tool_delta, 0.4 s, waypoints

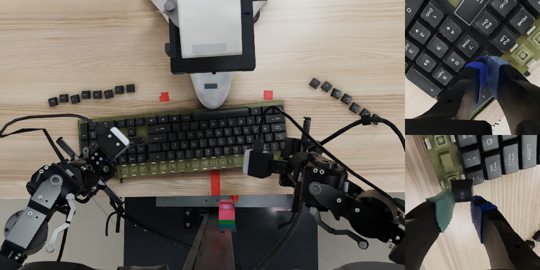R 134 791 17, -7 97 23, 11 -22 97, 15. L -218 814 4, 19 96 21, 70 2 -71, 0. Camera 853, -4 100 7, 100 4 0

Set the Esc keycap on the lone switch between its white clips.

R502500506506497492496 L495501501499499499500
